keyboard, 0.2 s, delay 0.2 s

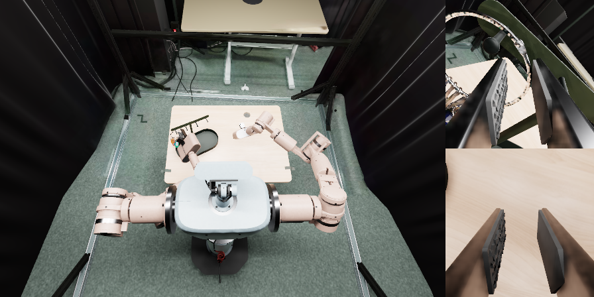R 135 1242 761, -17 88 45, 93 -1 36, 24. L -228 1186 734, -40 20 89, 60 -68 42, 18. Camera 1357, 2 88 47, 100 -2 0

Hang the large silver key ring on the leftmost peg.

R> x1 L> d7 r11 s19 x1
